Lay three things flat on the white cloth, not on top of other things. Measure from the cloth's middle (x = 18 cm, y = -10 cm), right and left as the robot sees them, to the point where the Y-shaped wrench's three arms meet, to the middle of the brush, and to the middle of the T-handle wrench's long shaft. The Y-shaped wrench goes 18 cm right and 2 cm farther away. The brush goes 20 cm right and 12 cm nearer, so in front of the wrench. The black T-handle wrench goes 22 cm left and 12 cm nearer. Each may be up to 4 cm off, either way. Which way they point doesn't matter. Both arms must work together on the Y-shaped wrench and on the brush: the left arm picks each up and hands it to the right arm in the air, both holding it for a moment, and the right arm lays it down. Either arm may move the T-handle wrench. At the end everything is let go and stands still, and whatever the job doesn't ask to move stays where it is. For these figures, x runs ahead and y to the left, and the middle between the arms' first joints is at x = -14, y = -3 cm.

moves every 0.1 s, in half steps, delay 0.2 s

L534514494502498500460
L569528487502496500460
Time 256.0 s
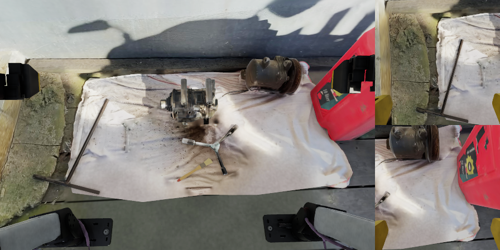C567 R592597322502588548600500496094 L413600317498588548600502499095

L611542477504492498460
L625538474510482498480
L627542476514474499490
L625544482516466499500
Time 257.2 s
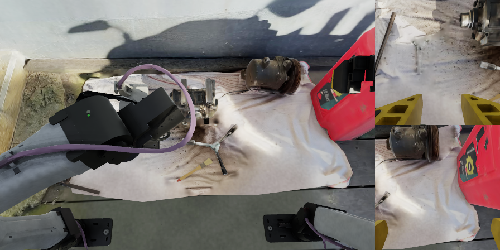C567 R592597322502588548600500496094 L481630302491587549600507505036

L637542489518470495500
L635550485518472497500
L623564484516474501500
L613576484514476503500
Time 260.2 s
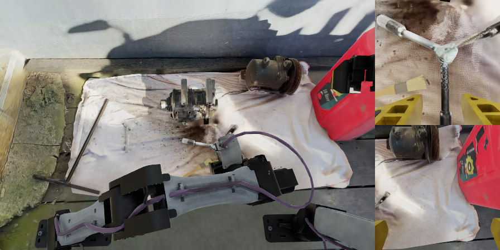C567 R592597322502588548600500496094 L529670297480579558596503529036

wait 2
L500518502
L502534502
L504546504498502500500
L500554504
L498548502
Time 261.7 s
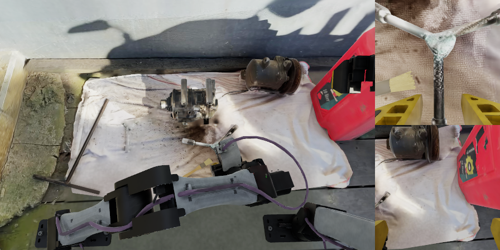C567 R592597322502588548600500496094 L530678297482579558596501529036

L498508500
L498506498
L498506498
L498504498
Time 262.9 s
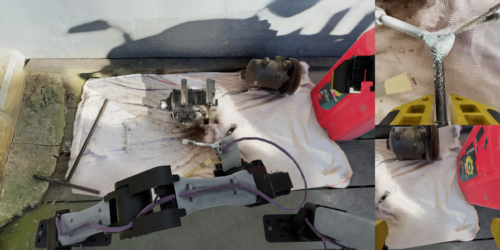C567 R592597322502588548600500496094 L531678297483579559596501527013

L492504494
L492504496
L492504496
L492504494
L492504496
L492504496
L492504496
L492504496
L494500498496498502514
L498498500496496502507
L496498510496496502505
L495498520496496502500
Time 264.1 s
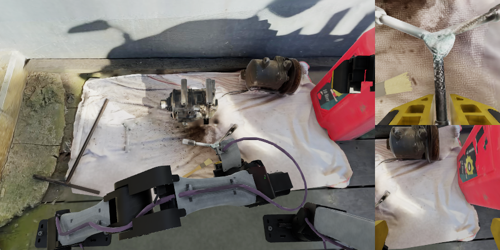C567 R592597322502588548600500496094 L531678297483579559596501527022

L493500522
L493504524
L493504520
L495504518
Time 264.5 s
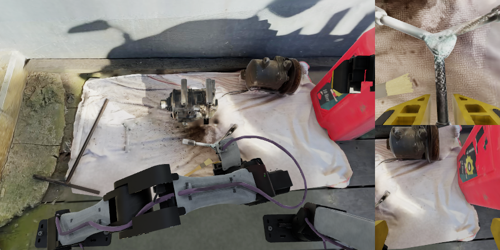C567 R592597322502588548600500496094 L530678298482580558596502527020

L495504516
L497502516
L497502516
L497502514
L497502514
L498502510
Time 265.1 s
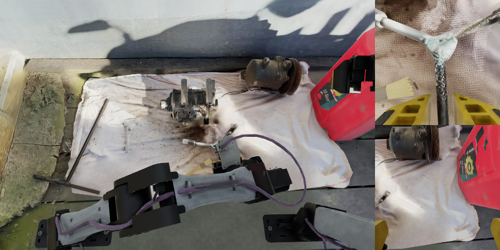C567 R592597322502588548600500496094 L530678298482580557596502527020

L500502506
L500502504
L502502504
L500502504
hold
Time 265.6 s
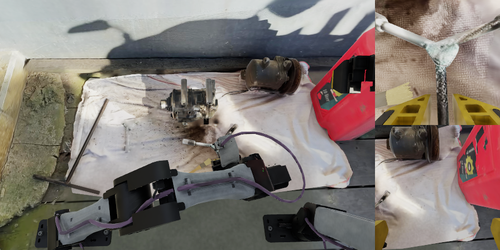C567 R592597322502588548600500496094 L530678299481580557596502528020

hold
hold
L502502502500500500480
L500502502500500500480
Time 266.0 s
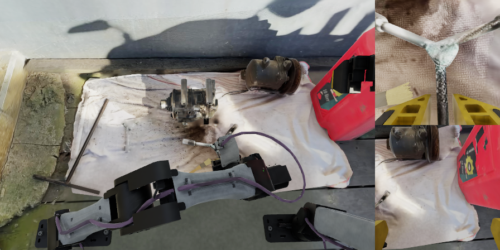C567 R592597322502588548600500496094 L530678299481580557596503528019

L498502500500500500491
L498502500500500500491
L498502498500500500491
hold
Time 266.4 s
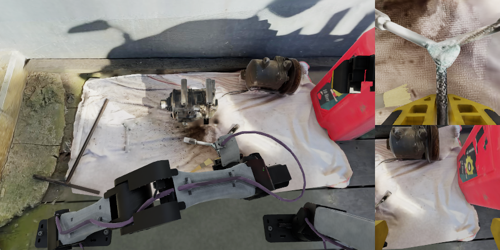C567 R592597322502588548600500496094 L530678300481580557596502528009

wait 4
R483506487502490500460 L497478486
R465514472504480500460 L495452472
R440524453508466500461 L493436438500518500491
R419520442512456501481 L489420405500536500491
R407520437516448503490 L487398389500558498491
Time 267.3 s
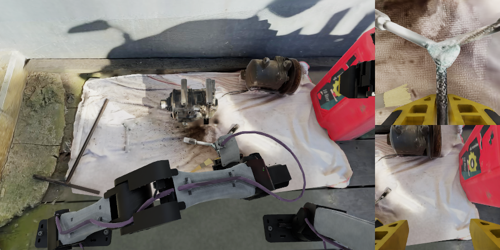C567 R589600318499589547600500502047 L529678299481580557596503528009

R405522437518444505500 L506378388498574492491
R403528437516444507500 L522354419501580482491
R403528439514442507500 L529338445503582478491
R401528439514444507500 L526330469503584478491
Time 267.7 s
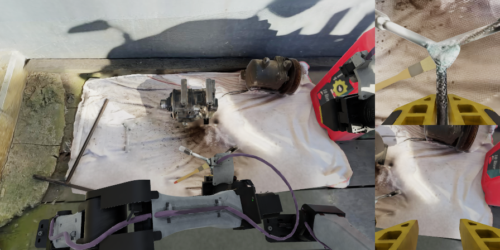C567 R574605306485585550596500529037 L521671281493582557599511497009

R403530439514446509500 L521332481505586480491
R405530437513448511500 L510338493503588482491
R409528439511452511500 L498344508505588482491
R415526444511458513500 L481356527505588482491
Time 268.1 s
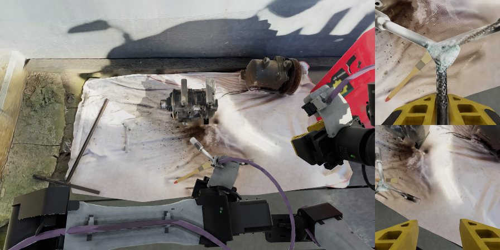C567 R558611294466582546580500560037 L519653277517584552591507458009

R418526450509462510500 L472368535505592482491
R432520463507480510500 L470384537505592480491
R443512473507492510500 L474394535505590478491
R466502494506506508500 L497412512507570476491
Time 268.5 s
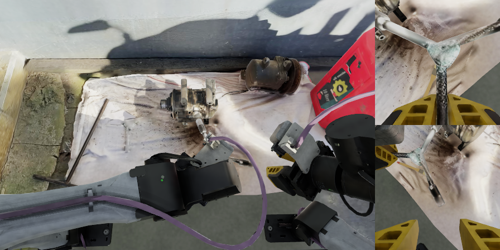C567 R544617282450579535559501581037 L508640285533586538570504429009

R486496507506514508500 L518424491509552474491
R497492516504516506500 L531434476511536477491
R499494514504512506500 L531436476509524474491
R498496508504506504500 L529432485511514475491
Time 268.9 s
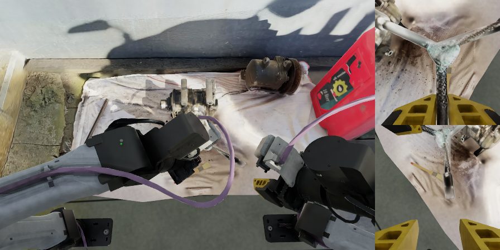C567 R540617280449578536558501581037 L504637289541587526551501414010

R498496506504504504500 L527432489511510473491
R498498504 L524436493509506474491
L522446497509504478491
L516466501505500486491
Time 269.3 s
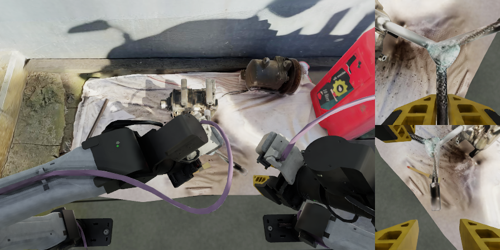C567 R540617281449577539561500579037 L505633288547585526547501412010

L512482503502500492491
L508488504
L504492504
L502494504
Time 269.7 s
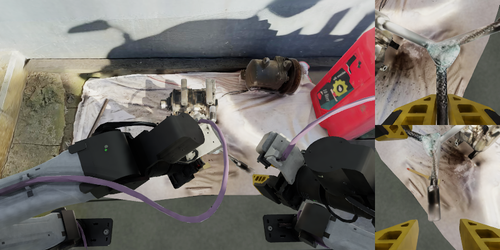C567 R539617281448576539561500579037 L507630288552581527546500411010

hold
hold
hold
R486512507
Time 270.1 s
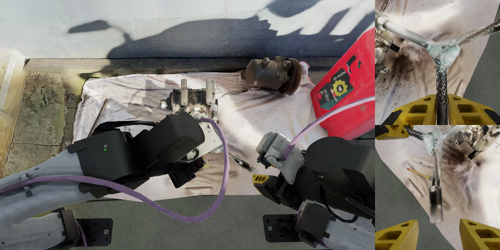C567 R539617281448576539561500579037 L507629288552581527546500411010

R471524517
R461534522
R457536528
R461528526
R467520524
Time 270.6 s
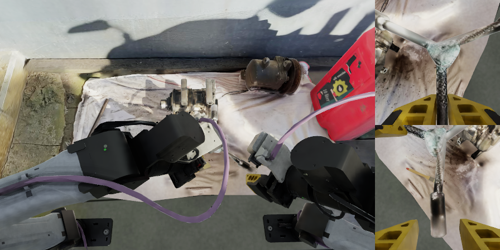C567 R535623283450578538560500580037 L507629288552581527545500411010

R477508517
R485500511
R492496508
R496498506
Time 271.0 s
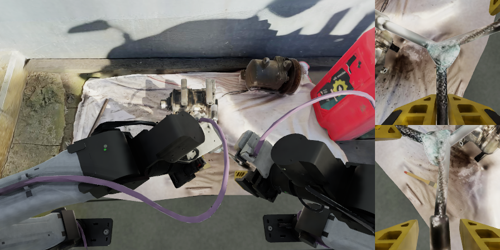C567 R532626285449577538560500580037 L507629288552581527545500411010

R498500504
hold
R500502502498500498463
R502502502498500500463
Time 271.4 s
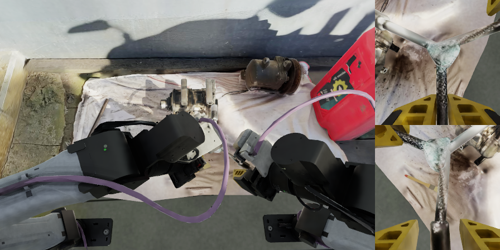C567 R531625286448576539560500580037 L507629288552581527545500411010

R502500500498500500485
R500498500498500500486
R500498500498500500486
hold
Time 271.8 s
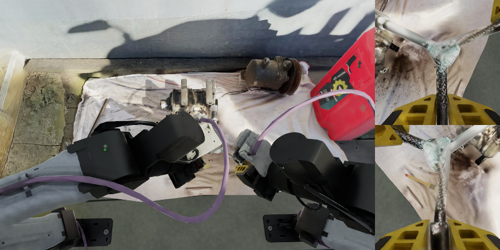C567 R531626286448577538560501580015 L507629288552581527545500411009

hold
hold
hold
L502498502502500500527
L502498500502500500527
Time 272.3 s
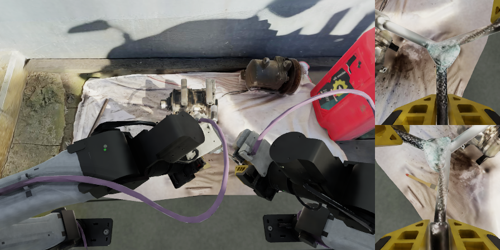C567 R531626286448577537559501581015 L507629287552581527545500411009

L500500500500500500520
R498488502504500504490 L494510498
R496484502506500506490 L490514498498500506500
R496484504506500506490 L492514496498500506500
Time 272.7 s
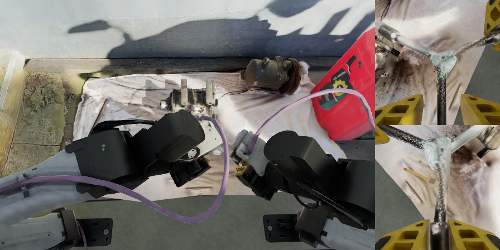C567 R532628286451580535560501580015 L509627288555579528545500411035

R496486504506500506490 L477492487498500506500
R494490504504500504490 L459468478498500506500
R517492525504506504490 L441464473
R542494546504514502490 L435468471502496500500
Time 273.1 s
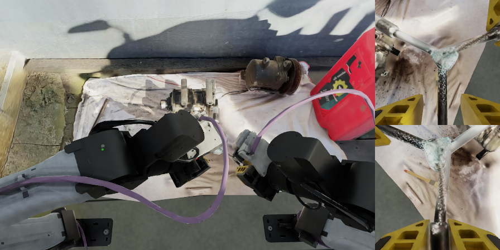C567 R532627286450579537560501580015 L506627287554580527545500411035

R565496563502538502490 L455530482502496500500
R571500564502550500490 L476594495
R571504560500560500490 L496642508500496506500
R577506564498570500490 L513642517502496500500
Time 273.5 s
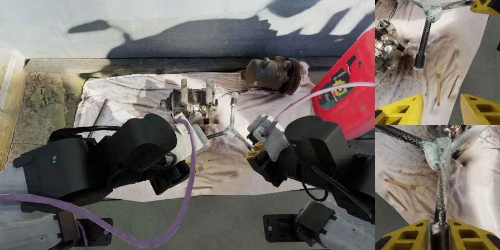C567 R541625295457577548575501566015 L499625283556577529546500411035

R583514572498578498490 L521626521506494492500
R582522576498582498490 L529614523511494487500
R572542576500582500490 L527610521511494485500
R567560571502584500490 L525610521511494485500
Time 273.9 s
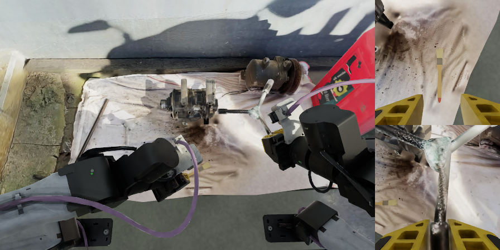C567 R554626305478577560594501533015 L498649283553580529547500412035

R549592556502580500490 L523594519509496486500
R538614544502578500490 L521582517509496486500
R518642533504556498490 L519544515509498488500
R503656526506536500490 L515518513506498490500
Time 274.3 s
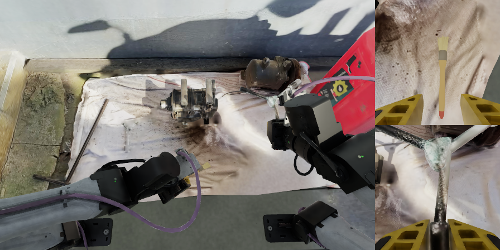C567 R561638314503579561600500495015 L499667284554578531548501413035

R495650522510520500490 L511500511506498492500
R489630523512512503490 L506504506
R487590525516508503490 L498510504
R489562525516506503490 L494514504
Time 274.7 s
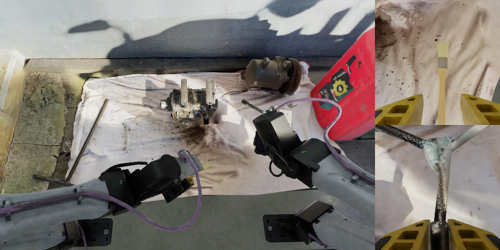C567 R561665315513581557598497482015 L501668286558574533549500413035

R495530520514504501490 L492516502
R504516510510504498490 L492516498
R510510498506504496490 L494510498
R517516489500504492490 L498504500
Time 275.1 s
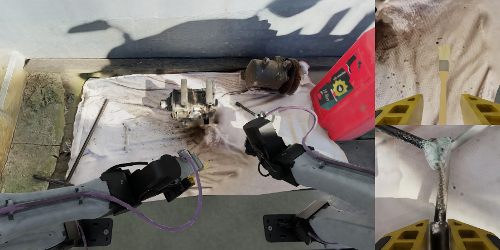C567 R558671319510578562598503481015 L501669286558574534549501413035

R521520483496502490490
R521522479495502490490
R519520481495502490490
R513512489496502492490
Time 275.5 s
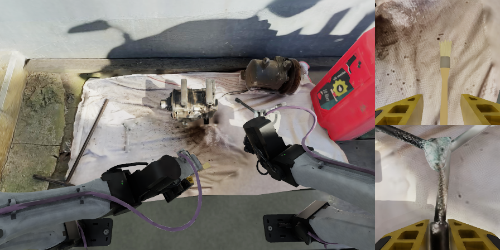C567 R558671319510576564598503480015 L501670286557575534549501413035

R506506494
R504504496
R502502496
R502504496
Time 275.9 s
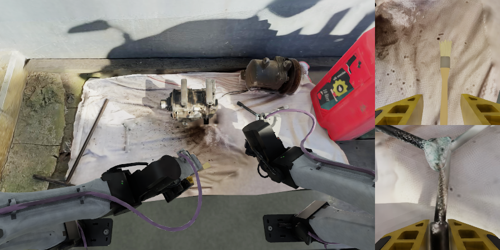C567 R559672318513576563598500480015 L501670286557575534549501413035

R502502496
R502502496
R502502498
hold
hold
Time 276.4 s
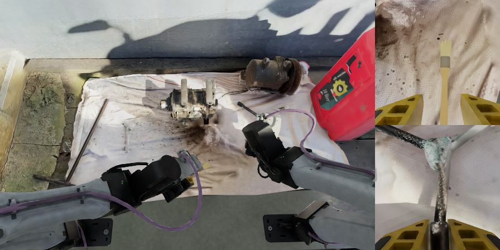C567 R559672318514577563598499479015 L501670286557575534549501413035

hold
R500500500500498500522 L498516496500504500500
R500500500500498500522 L494532492498508500500
R500500500500498502518 L495542490498510500500
L496540490498512498500
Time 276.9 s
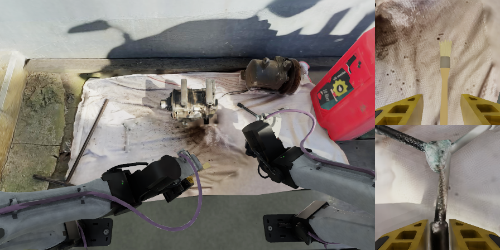C567 R560672318514577563598499479035 L500672286557575534549502413035

R496468494496500502500 L504526496500510494500
R494434492494502502500 L508516500502506492500
R489412481476516507500 L510506502502504492500
R485408471459530512500 L508502502502504494500
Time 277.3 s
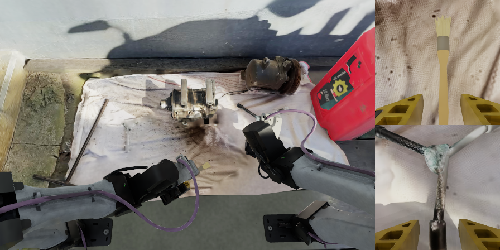C567 R560669318514577562598499479035 L499678285557576531546501411035

R485428441439538515500 L502502498
R492450412425542518500
R504488410435532511500
R512508422452522504500
